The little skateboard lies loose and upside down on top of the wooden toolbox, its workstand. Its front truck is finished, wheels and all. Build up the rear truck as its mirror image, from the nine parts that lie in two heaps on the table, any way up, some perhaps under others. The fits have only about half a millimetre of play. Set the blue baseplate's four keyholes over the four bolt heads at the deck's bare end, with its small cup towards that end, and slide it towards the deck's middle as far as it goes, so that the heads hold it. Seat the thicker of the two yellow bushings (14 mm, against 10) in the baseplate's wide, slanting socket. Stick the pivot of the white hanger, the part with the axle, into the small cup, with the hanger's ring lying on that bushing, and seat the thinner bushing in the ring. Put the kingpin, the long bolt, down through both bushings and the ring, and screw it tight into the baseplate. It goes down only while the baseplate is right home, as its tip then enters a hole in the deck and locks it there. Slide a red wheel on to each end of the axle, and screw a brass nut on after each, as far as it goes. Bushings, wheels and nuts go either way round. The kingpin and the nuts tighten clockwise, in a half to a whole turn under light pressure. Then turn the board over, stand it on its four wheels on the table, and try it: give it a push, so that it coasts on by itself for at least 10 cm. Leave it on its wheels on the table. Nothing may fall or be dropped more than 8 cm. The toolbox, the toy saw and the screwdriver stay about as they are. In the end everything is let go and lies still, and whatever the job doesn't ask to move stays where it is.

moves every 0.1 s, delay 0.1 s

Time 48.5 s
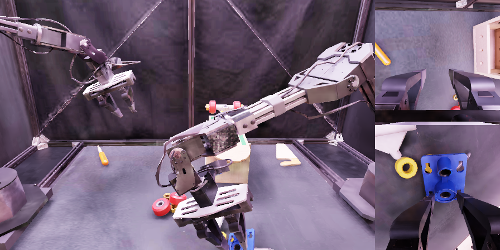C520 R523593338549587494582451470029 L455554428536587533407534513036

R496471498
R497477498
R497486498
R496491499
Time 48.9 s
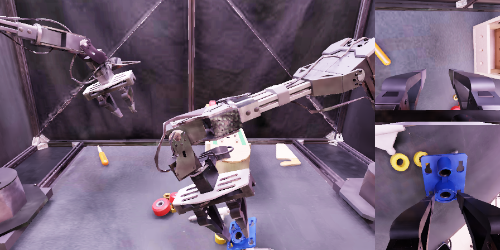C520 R523586338549587494582452470029 L455554428536587533407534513036

R496493498
R496494498
R497494499
R497494499
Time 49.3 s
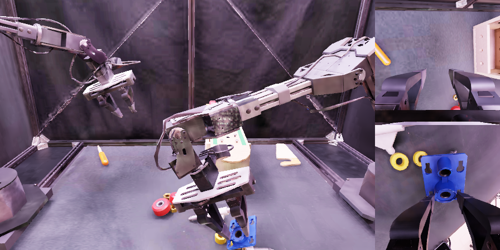C520 R523585338549587494582452471029 L455554428536587533407534513036

R497495499
R498497500
hold
hold
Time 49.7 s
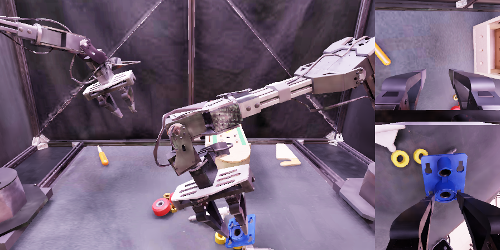C520 R522584338548588494583452471029 L455554428536587533407534513036

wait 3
R498498505497494502490
R496496509493488503490
R491490520485475508490
R487486532479464511490
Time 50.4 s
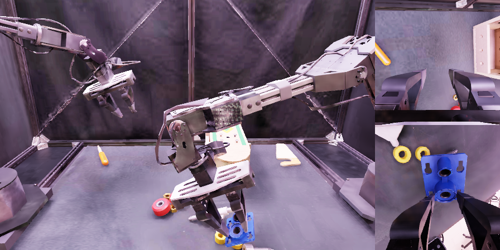C520 R522582338546588493587453485029 L455554428536587533407534513036

R484481545476456514490
R485481552476452515490
R489479556477450516490
R492478557479448517490
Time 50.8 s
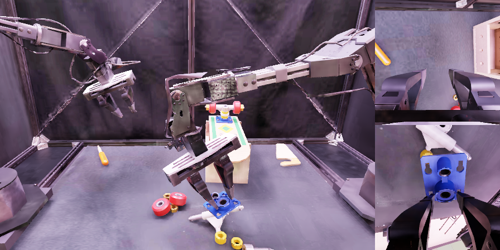C520 R517576349538592490586469540029 L455554428536587533407534513036

R497478558482447517490
R502479558484447516490
R507480557486446515490
R510482557488445515490
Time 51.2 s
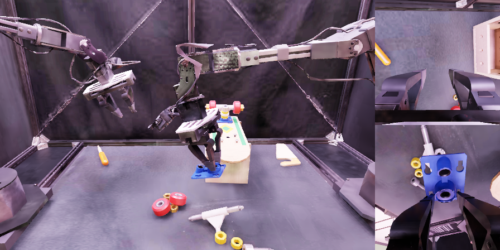C520 R515566371525596488533504594029 L455554428536587533407534513036

R515484555491444515490
R517486553493444514490
R520489551495444513490
R522493550496443512490
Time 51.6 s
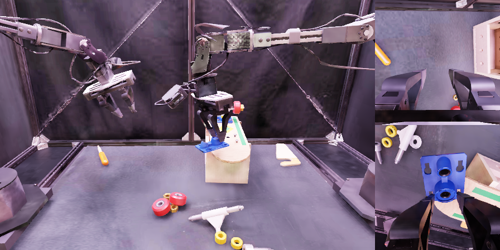C520 R519559387516598490468515594029 L455554428536587533407534513036

R523499546499443511490
R523503544500443510490
R520510534501451507490
R516516526502459505490
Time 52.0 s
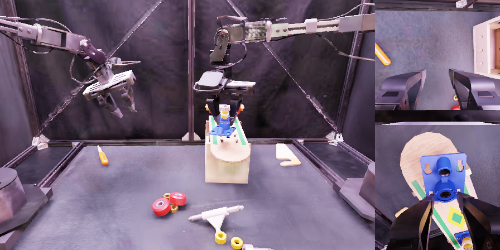C520 R527555406505600497408505538029 L455554428536587533407534513036

R510519515501475502490
R506518508500487500490
R504514504500495499490
R503511502
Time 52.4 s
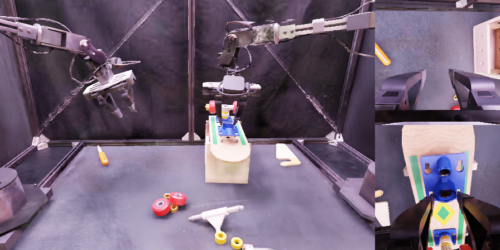C520 R529558412500600500401500510029 L455554428536587533407534513036

R503509502
R503509501
R502508501
R502507501
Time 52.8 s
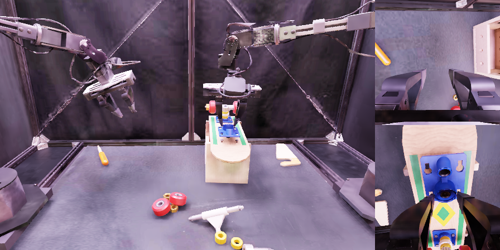C520 R529559412500600501400500508029 L455554428536587533407534513036

R501506501
R500506500
R500504499
R500503500
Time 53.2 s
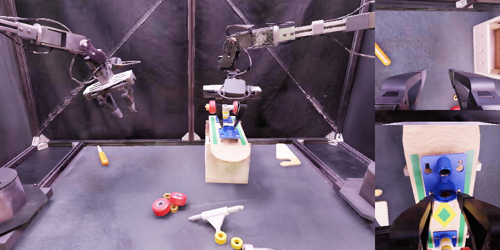C520 R530560412501600500400501508029 L455554428536587533407534513036

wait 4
R500500500
R500501499
R500503499
R501504498
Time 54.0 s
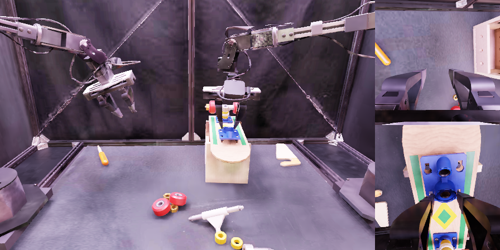C520 R530561412502600500400502508029 L455554428536587533407534513036

R501504498500501500490
R500503499
R500503499
R500503499
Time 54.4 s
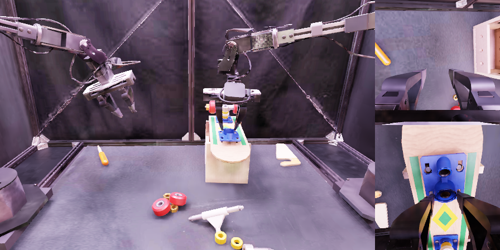C520 R530562412502600500400502508029 L455554428536587533407534513036

R501504499
R500505499
R500506499
R500506498
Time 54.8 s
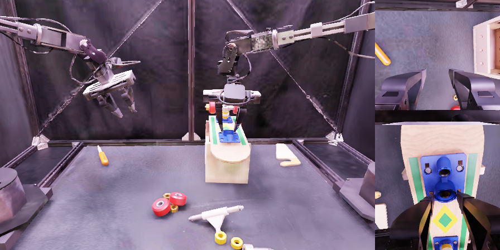C520 R530563412501600500400501508029 L455554428536587533407534513036

R500506499
R500506499
R500503499
R500502499
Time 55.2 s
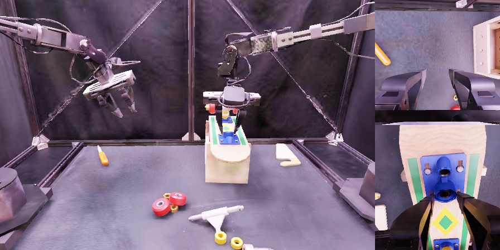C520 R530564412501600500400501509029 L455554428536587533407534513036

hold
hold
hold
hold
R500501499500500500514
